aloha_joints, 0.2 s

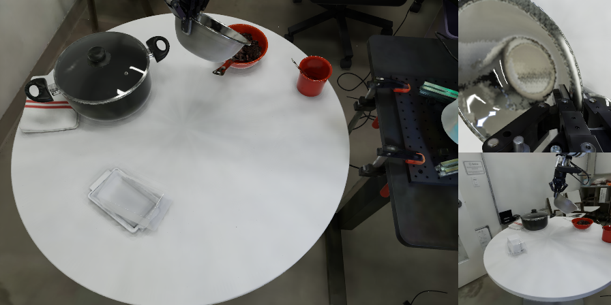R joints -32 27 22 -105 1 137 23, 663 -106 283, 14 17 -98, 58 79 22, 10. Camera 539 467 814, 3 -46 -89, -100 -7 1
[-0.561, 0.465, 0.384, -1.839, 0.019, 2.390, 0.405, 0.11]

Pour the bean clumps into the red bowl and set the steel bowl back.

[-0.347, 0.418, 0.311, -1.889, -0.255, 2.274, 0.616, 0.00]
